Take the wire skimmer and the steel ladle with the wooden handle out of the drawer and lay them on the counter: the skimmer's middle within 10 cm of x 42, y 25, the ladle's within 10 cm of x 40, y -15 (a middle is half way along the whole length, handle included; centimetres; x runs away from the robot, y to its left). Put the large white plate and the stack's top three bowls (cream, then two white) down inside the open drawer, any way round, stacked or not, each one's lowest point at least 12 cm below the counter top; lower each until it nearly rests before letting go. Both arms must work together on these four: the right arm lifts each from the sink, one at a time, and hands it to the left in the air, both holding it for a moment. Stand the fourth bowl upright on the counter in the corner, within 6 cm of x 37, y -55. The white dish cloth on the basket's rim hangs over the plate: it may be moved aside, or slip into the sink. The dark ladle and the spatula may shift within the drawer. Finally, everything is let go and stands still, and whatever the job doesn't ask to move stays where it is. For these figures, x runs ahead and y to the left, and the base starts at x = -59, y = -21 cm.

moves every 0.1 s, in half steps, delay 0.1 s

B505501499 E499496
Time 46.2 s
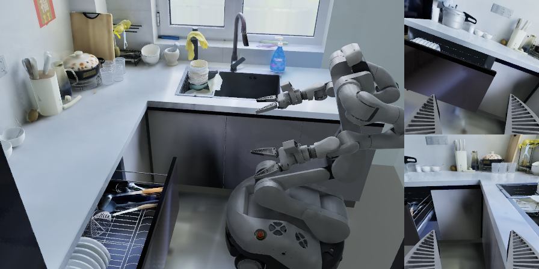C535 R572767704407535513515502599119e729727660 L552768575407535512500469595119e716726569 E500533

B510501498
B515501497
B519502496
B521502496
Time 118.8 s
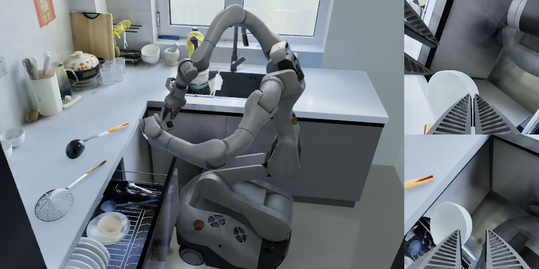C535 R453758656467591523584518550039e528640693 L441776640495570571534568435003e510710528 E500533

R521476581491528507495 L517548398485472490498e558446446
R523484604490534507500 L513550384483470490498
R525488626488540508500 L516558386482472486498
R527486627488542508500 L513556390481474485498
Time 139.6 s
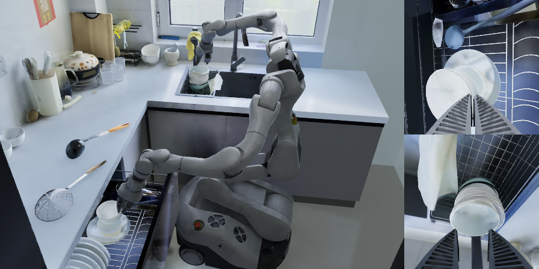C535 R497754818488582556402499480052e591675761 L405814548457590507589544486003e522713521 E500533

R494536523501502498500 L497546503499508504498
R491546527 L497554503499508504498
R495552526 L499546502
R498552523 L499538504
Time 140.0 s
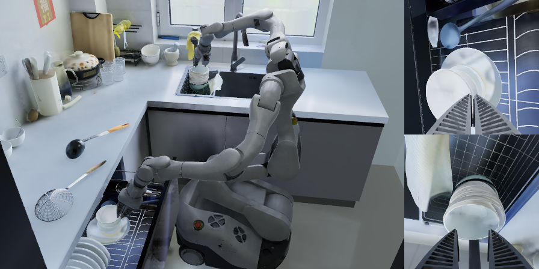C535 R494760822488582557402499481052e587675761 L404822548454588508587547482003e522716522 E500533

R500550516 L499532504
R501548512 L497524505
R502540508 L499512504501502502540
R502532508 L499504504501502502540
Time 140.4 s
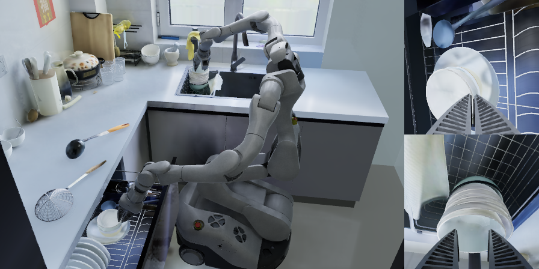C535 R494770825489582557402500481052e584677762 L404828548454588508586547481014e521719523 E500533

R501518504499502498537 L501502504500502500528
R502508501499502498537e498512501 L502502501500500500506
R501502502500500500521e502512501
R509508502499500498519
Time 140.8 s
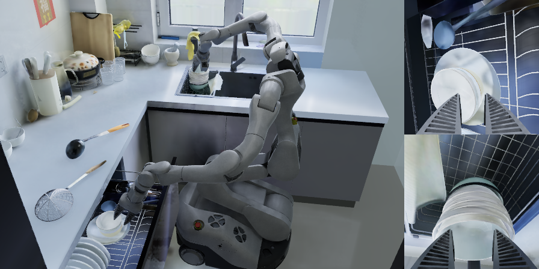C535 R493771826489582556402499482068e583678762 L404828549454588509586547481042e521719523 E500533

R506504500501500498519
R504504501501500498519
R504504501499500498519 L506490498
R504502501500500500519 L510480499
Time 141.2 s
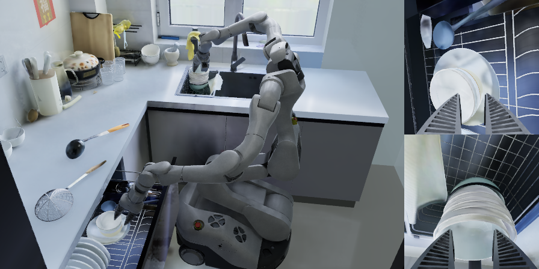C535 R493772826489582557402500482068e583678762 L404827549453588509586547481042e522719523 E500533

R504502499500500500519 L521470494
R501504498500500500519 L527462492
R501502498500500500519 L530462489
R502502499500500500519 L531466491
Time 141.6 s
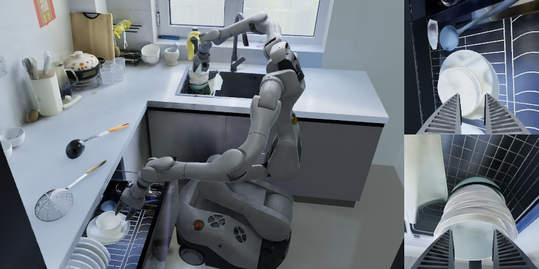C535 R494772826489582557402500482068e583678762 L407818548453588509586548482042e526714519 E500533

R502502499499500498519 L525478493e523494487
R502502499499500498519 L521486494e521506492
R501502498500500500519 L519504501
R501502498498500501519 L513508501
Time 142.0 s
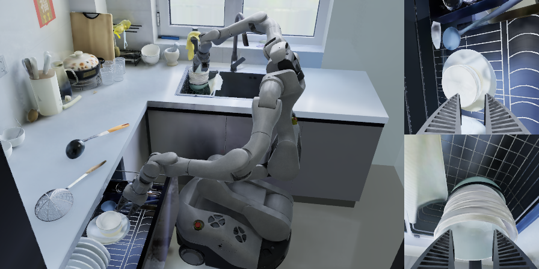C535 R494772826490581557402500482068e583678762 L410814547453588508586548481042e529712517 E500533

R501502498498500501519 L504504501
R501502498498500501519
R501502498500500500519
R501502498500500500519
R501502498500500500519
R502502499499500498519
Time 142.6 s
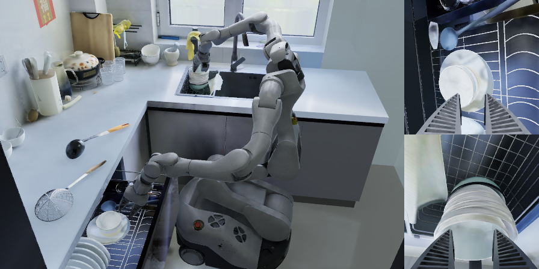C535 R494772826489581557402500482068e583679762 L411815547453588508586547481042e529712517 E500533

R502502499499500498519
R501502498498500501519
R501502498498500501519
R501502498500500500519
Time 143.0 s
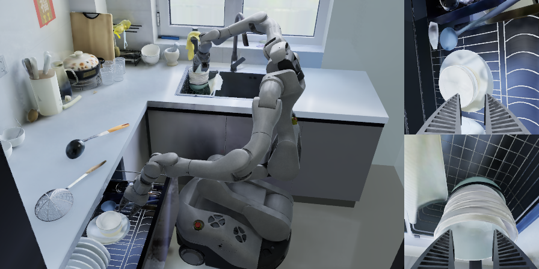C535 R494772826489582557402500482068e583678762 L411815547453588508586547481042e529712517 E500533

R501502498500498500519
R501502498500498500519
R502502499499500498519
R500502500499500498519
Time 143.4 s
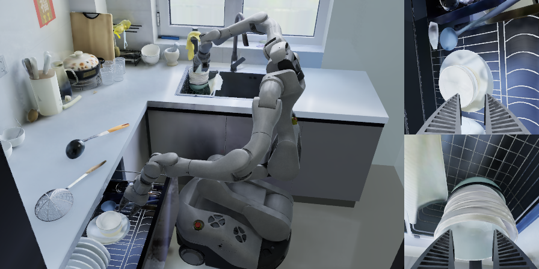C535 R494772826489581557402500482068e583679762 L411815547453588508586547481042e529712517 E500533

R501502498498500501519
R501502498498500501519
R501502498500500500519
R499502498499498498519
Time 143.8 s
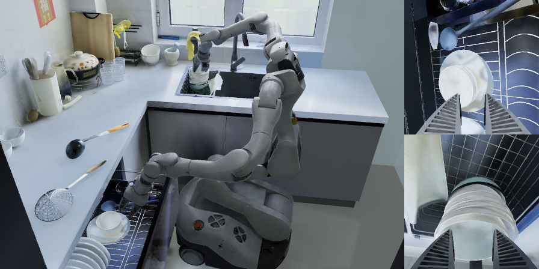C535 R494772826489582557402500482068e583679762 L411815547453588508586547481042e529712517 E500533

R499502498499498498519
R499502498500500500519
R501502498500500500519
R502502499500500500519
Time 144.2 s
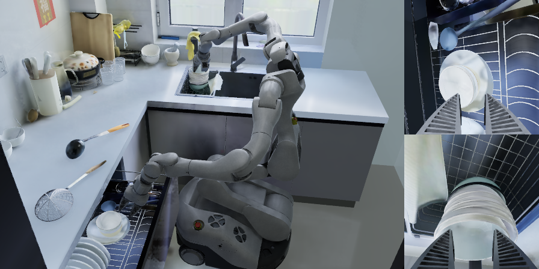C535 R494772826489582557402500481068e583678762 L411815547453588508586547481042e529712517 E500533

R502502499500500500519
R502502499500500500519
R502488499500500500519 L507490509502502499500
R504474499500500500519 L511480518503504497500
R501446498500500500519 L522470527505504496500
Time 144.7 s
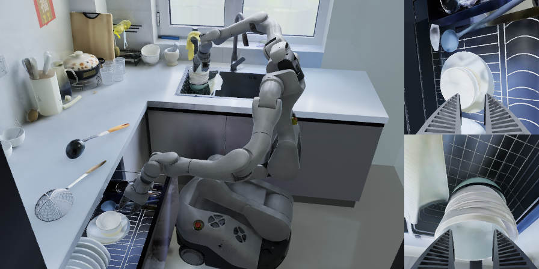C535 R494771826490582557402500482068e584678762 L411813549454588510586547481042e530712516 E500533

R496426499500500500519 L527458536507504496500e518496491
R494426493501498502519 L533460536507506494500e520500490
R493430490501498504519 L537462542507506494500
R481448468501494502519 L535462544507506494500
